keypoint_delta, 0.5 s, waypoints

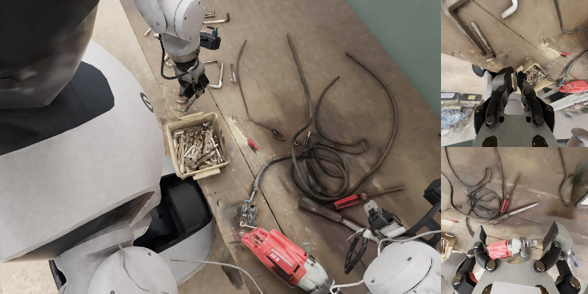R 334 555 30, 44 82 36, 65 -1 -76, 120. L -62 680 394, 11 98 -14, 86 -17 -49, 7. Camera 775, 0 94 33, 100 0 0

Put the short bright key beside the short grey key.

L441497671475507537483499519
